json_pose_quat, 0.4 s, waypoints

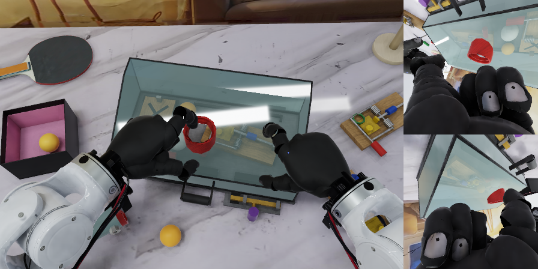R 424 -105 120, 22 56 -80, -97 9 -20, 63, tips -74 -93 192, -62 -173 207, -50 -116 104, -25 -109 113, -14 -107 107. L 428 45 158, 12 -79 -60, 99 4 15, 52, tips -34 106 213, -17 162 216, -23 116 122, -2 109 119, 11 106 111. Camera 158 -5 698, 47 4 -88, 2 -100 -4
{"right": {"position": [0.424, -0.105, 0.120], "rotation": [0.289, -0.661, 0.680, 0.131], "gripper": 0.063, "thumb": [-0.074, -0.093, 0.192], "index": [-0.062, -0.173, 0.207], "middle": [-0.050, -0.116, 0.104], "ring": [-0.025, -0.109, 0.113], "little": [-0.014, -0.107, 0.107]}, "left": {"position": [0.428, 0.045, 0.158], "rotation": [0.365, 0.643, 0.621, -0.259], "gripper": 0.052, "thumb": [-0.034, 0.106, 0.213], "index": [-0.017, 0.162, 0.216], "middle": [-0.023, 0.116, 0.122], "ring": [-0.002, 0.109, 0.119], "little": [0.011, 0.106, 0.111]}}

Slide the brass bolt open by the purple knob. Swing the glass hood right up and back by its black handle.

{"right": {"position": [0.373, -0.079, 0.087], "rotation": [0.171, -0.744, 0.646, 0.027], "gripper": 0.047, "thumb": [-0.067, -0.101, 0.192], "index": [-0.054, -0.162, 0.206]}, "left": {"position": [0.386, 0.035, 0.115], "rotation": [0.292, 0.730, 0.605, -0.126], "gripper": 0.042, "thumb": [-0.030, 0.111, 0.212], "index": [-0.014, 0.155, 0.213]}}
